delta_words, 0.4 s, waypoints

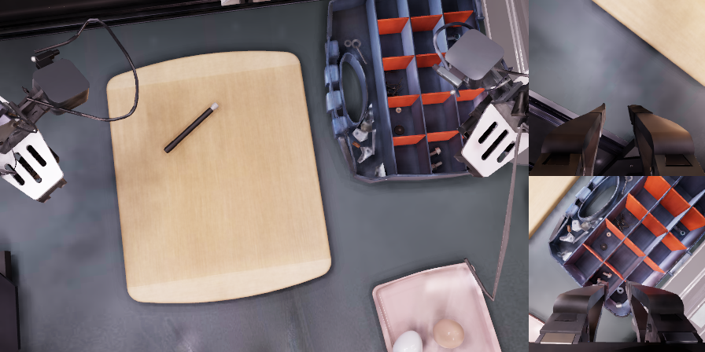R 263 757 187, -20 96 21, 67 -2 74, 20. L -290 765 142, 0 100 0, 68 0 -73, 21. Camera 888, 0 99 16, 100 0 0

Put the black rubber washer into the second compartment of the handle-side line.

done
